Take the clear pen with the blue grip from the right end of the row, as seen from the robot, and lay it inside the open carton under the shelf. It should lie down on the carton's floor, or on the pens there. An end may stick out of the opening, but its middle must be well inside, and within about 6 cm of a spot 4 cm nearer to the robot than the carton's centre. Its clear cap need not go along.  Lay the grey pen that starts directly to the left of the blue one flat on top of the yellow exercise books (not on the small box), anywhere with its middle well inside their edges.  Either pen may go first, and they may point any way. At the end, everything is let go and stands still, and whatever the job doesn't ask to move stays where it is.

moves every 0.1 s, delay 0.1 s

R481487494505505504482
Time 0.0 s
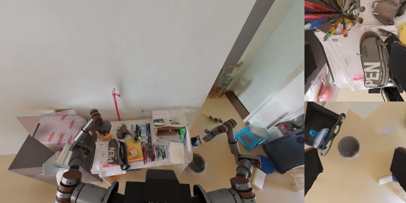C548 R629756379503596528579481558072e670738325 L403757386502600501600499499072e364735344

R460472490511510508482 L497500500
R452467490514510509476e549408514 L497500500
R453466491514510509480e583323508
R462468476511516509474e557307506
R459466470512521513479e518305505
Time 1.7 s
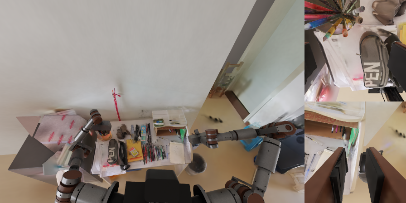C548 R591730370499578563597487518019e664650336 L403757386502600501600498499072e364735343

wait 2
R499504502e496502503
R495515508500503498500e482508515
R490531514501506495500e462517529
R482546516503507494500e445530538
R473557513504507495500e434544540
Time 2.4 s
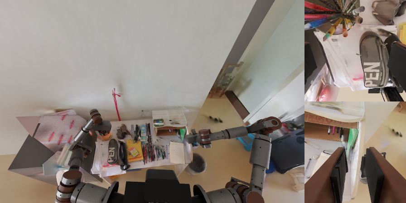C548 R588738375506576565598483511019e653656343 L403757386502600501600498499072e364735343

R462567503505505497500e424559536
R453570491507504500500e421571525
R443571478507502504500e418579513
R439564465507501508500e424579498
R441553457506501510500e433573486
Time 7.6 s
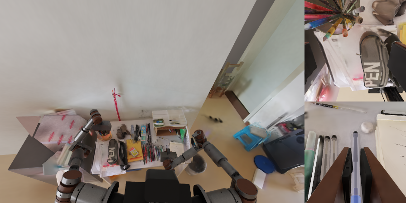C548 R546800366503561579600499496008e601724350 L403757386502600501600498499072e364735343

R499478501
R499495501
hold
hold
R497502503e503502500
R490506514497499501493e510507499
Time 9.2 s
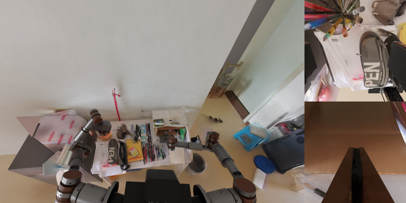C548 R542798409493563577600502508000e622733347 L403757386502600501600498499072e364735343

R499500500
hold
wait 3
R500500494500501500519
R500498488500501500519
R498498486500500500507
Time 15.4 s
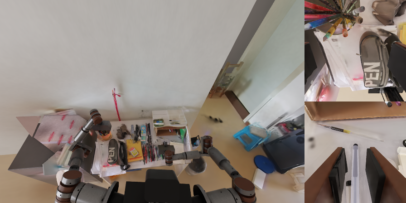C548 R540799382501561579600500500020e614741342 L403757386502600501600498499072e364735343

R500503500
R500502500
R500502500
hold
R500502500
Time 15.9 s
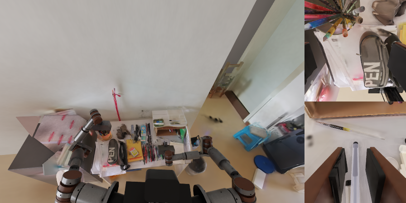C548 R540800382501561579600500500020e614741341 L403757386502600501600498499072e364735343

R500503500
R500503500
R500502500
hold
R500502500
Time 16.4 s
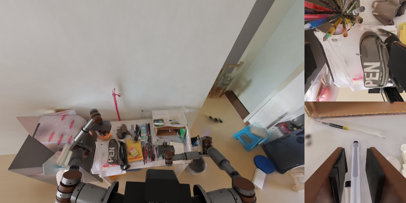C548 R540801382500561579600500500020e614742341 L403757386502600501600498499072e364735343

R500503500
R500500500
R500500500
R500499499
R501498499
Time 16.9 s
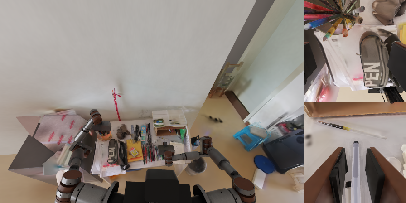C548 R540801382500561580600500500019e614742341 L403757386502600501600498499072e364735343

hold
hold
hold
R500500500500500500481
R500500500500500500481
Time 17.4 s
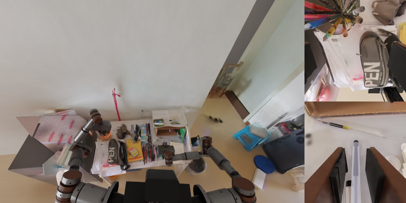C548 R540801382500561579600500500013e614742341 L403757386502600501600498499072e364735343

R500500500500500500493
R500500500500500500494
R500500500500500500494
R500483500
R500466500
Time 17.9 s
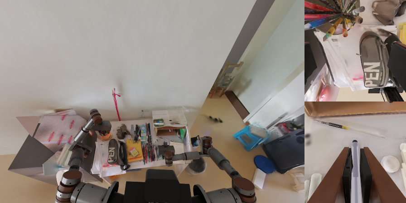C548 R541800381501561579600500500007e614741341 L403757386502600501600498499072e364735343

R499476502
R499494501
hold
hold
hold
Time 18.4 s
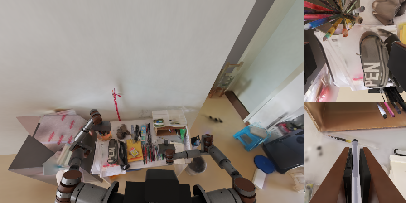C548 R540792382500561579600500500007e615738343 L403757386502600501600498499072e364735343

hold
hold
R499502506e501500500
R498505520499499500494e506501500
R499508538499498499494e511501500
R504510553499497499494e515501500
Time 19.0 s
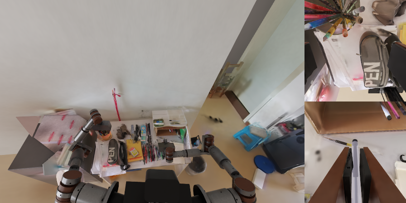C548 R539794387499562579600500502007e616738343 L403757386502600501600498499072e364735343

R509510562499497500494e518501500
R516508565500498500494e518501500
R520505560501498500494e516500500
R520503548e513500500
R514502529501500500494e508500500
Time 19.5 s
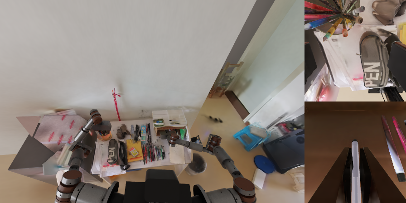C548 R546798419494562579600499508007e624738343 L403757386502600501600498499072e364735343

R507501511e504500500
R502500502
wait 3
R500501500
R500503500
R500503500
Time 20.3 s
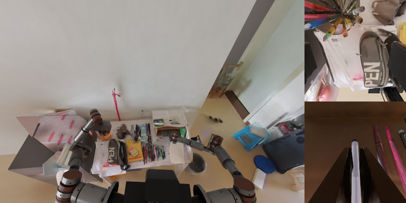C548 R549799424494561579600499508007e626738343 L403757386502600501600498499072e364735343

R500502500
R500502500
R500503500
R500502499
R500501499
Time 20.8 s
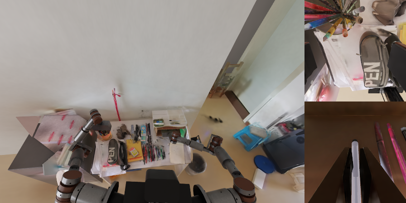C548 R549800424494561579600499508007e626739343 L403757386502600501600498499072e364735343

R500502500
R500503500
R500503500
R500503500
R500500500
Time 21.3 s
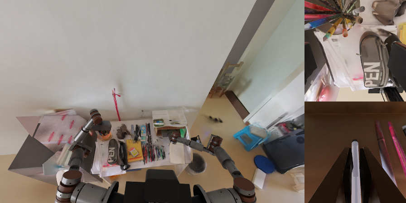C548 R549800424494561579600499508007e625739342 L403757386502600501600498499072e364735343

R500500500
hold
hold
R500500500500500500516
R500500500500500500516
R500497499500500500506
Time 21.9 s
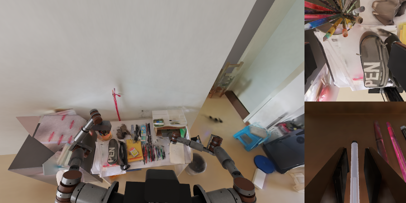C548 R549800424495561579600499508019e625739342 L403757386502600501600498499072e364735343

R500492498
R501494493
R502498488
R501499487
R501499486
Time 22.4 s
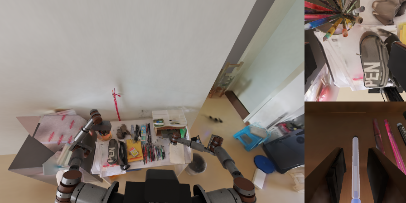C548 R549799420494561579600499508022e627739342 L403757386502600501600498499072e364735343

R501499487
R502499486
R502499489
R501499490
R501499488
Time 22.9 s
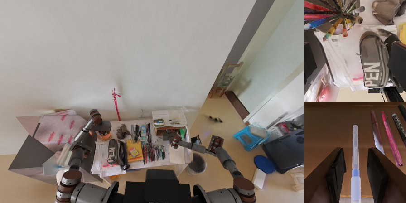C548 R550798413494561579600499508022e629741341 L403757386502600501600498499072e364735343

R501499487
R501499487
R501500488
R501500490
R501499491
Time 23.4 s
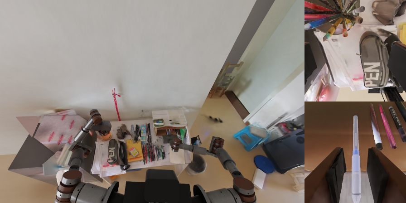C548 R550798406494561579600499508022e631742340 L403757386502600501600498499072e364735343

R501499493
R502491483
R503482472
R501488482
R500497496
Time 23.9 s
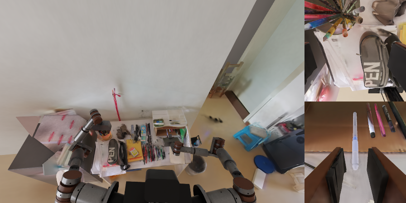C548 R551794397494561579600499508022e632742339 L403757386502600501600498499072e364735343

hold
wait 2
R496501492e497500500
R487506472499500503500e489501501
R478509450498500506500e480501502
R476508439499500507500e474501502
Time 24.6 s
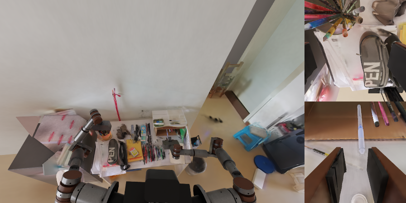C548 R548796388493562578600503507022e630742339 L403757386502600501600498499072e364735343

R479505439500500507500e472500501
R485503448500499506500e476500501
R491501468500499504500e485499501
R497500489e494499500
R499499498
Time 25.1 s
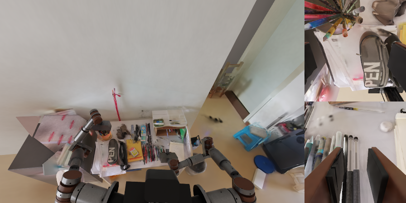C548 R539798364487561578599513506022e619743340 L403757386502600501600498499072e364735343

hold
hold
hold
R500501501500500500483
R499502502500500500483
R499502502
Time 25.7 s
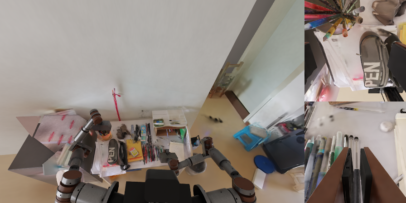C548 R539798364487561578599513506005e618743340 L403757386502600501600498499072e364735343

hold
R500502500
R500502500
R500503500
R500503500
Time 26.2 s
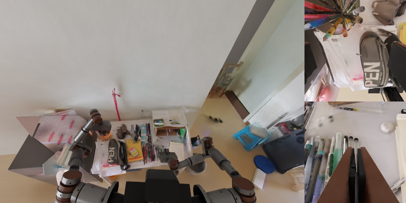C548 R539798365487561578599513506002e618743340 L403757386502600501600498499072e364735343

R500502501
R500502500
R500502500
R500503500
R500503500
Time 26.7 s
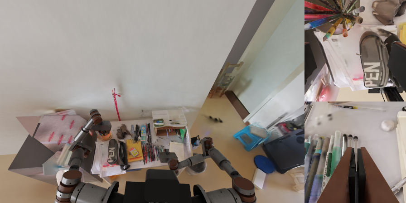C548 R539799365487561578599513506002e618743340 L403757386502600501600498499072e364735343

R500503500
R500502500
R500500500
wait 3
R502501500
R505501501
R505500500
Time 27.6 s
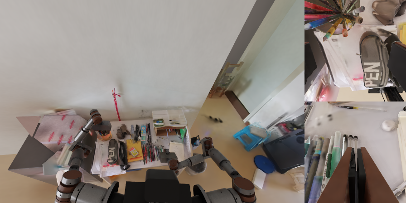C548 R539800365486560579599514506002e619743340 L403757386502600501600498499072e364735343

R505500500
R505501501
R504501501
R504501500
R503500500
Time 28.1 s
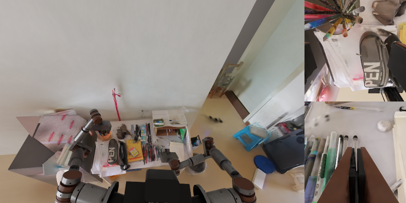C548 R541800365486560579599515506002e620743340 L403757386502600501600498499072e364735343

R502495500501500492500
R502490500502500484500
R498491500501500491519
R497495500500500499519
R499499500500500500505
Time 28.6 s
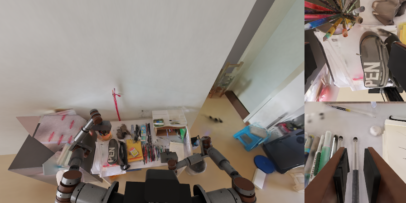C548 R543798365495561579600500506018e615742341 L403757386502600501600498499072e364735343

hold
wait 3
R500505501
R501511501
R501510501
R501508500
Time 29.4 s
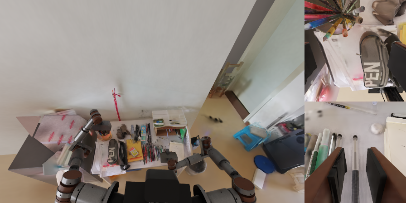C548 R543800365495561579600500506021e615742341 L403757386502600501600498499072e364735343

R501503500500499499480
R500500500500499500480
R500498499500500500494
R500499499500500499494
R500500500500500500494
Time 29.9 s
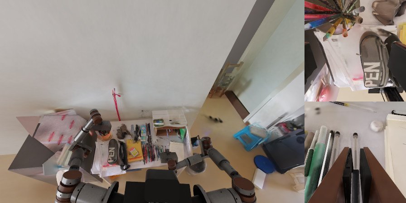C548 R543801365495561579600499506007e616742341 L403757386502600501600498499072e364735343

R500478500
R500456500
R499448501
R499448502
R498471502
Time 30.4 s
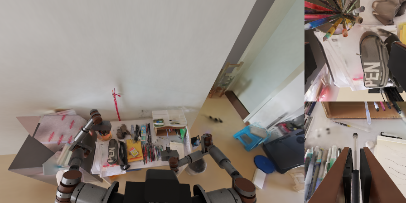C548 R543784365496562579600499506007e614736345 L403757386502600501600498499072e364735343

R498493501
hold
hold
R496501501500499500494e499500500
R483505503499496499494e494501499
R468509506498493499494e488503497
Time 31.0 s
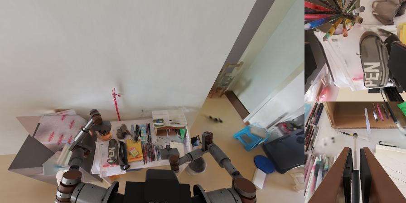C548 R541779366494561579600499508007e612733346 L403757386502600501600498499072e364735343

R454513508498490499494e484505495
R444516509498488499494e479506493
R438516509498486500494e476505492
R434516509498484500494e475505491
R433515509499484500494e473506489
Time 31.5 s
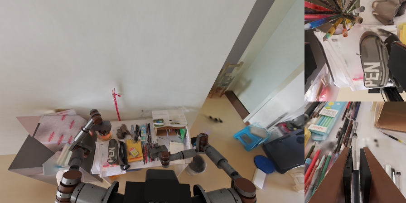C548 R512787371477564573595499532007e602735344 L403757386502600501600498499072e364735343

R435513508500485501494e472505488
R440513507501485501494e473504488
R447510504501486501494e476503488
R454508503501488501494e478503489
R464506502502491501494e482502490
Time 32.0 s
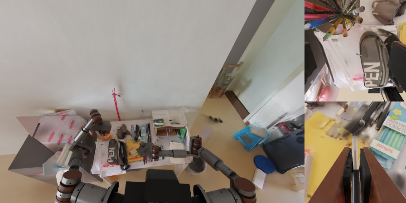C548 R479794376455563564582499558007e589738338 L403757386502600501600498499072e364735343

R474504501501493501494e487501493
R485502500501496501494e493500496
R495501500e497500498
hold
hold
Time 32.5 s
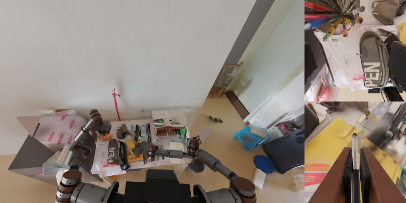C548 R469795377449561560576499565007e584738335 L403757386502600501600498499072e364735343

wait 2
R500501500
R500502500
R500502500
R500503500
R500503500
R500503500
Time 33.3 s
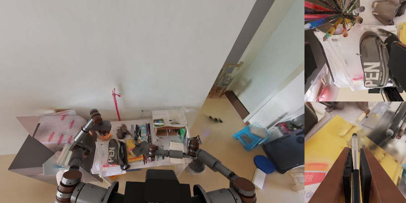C548 R470796377449561560576499565007e584738335 L403757386502600501600498499072e364735343

R500502500
R500502500
R500503500e501506496
R500503500e501507495
hold
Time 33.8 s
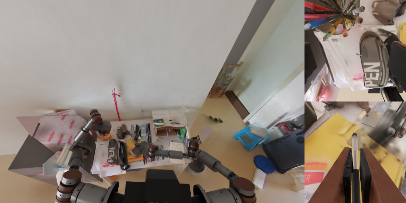C548 R469797377449561561576499565007e583740334 L403757386502600501600498499072e364735343

R500502499
R500502500
R500500500
hold
hold
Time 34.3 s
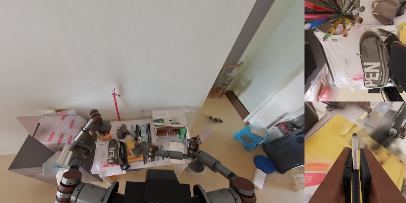C548 R469797377448561561576499565007e584740334 L403757386502600501600498499072e364735343

hold
R500500501500500500516
R500500501500500500516
R503482497500500500506
R505465494
R509457492501500500523
R512454488501500500523
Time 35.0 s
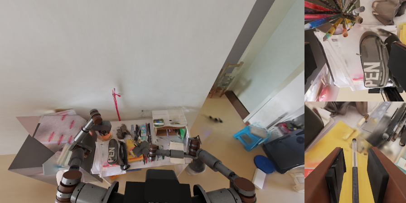C548 R471789374449561560576499565031e585738336 L403757386502600501600498499072e364735343

R513454486500500501532
R514452484500499501526
R507472492500499500508
R500492499
R500500501e500504498
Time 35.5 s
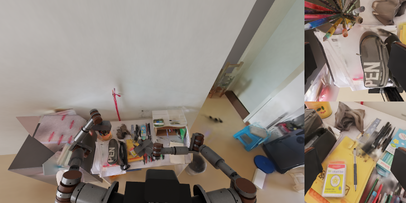C548 R476769368449561560576500565072e589731343 L403757386502600501600498499072e364735343

Re500504498
hold
hold
hold
hold
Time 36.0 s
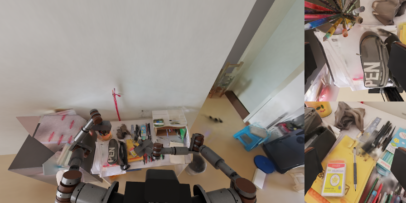C548 R477770368449561560576500565072e589732342 L403757386502600501600498499072e364735343

hold
hold
hold
hold
hold
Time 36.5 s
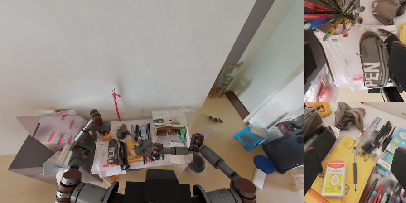C548 R477770368449561560576500565072e589732342 L403757386502600501600498499072e364735343

hold
hold
hold
hold
hold
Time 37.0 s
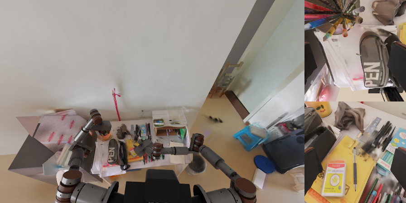C548 R477770368449561560576500565072e589732342 L403757386502600501600498499072e364735343

done
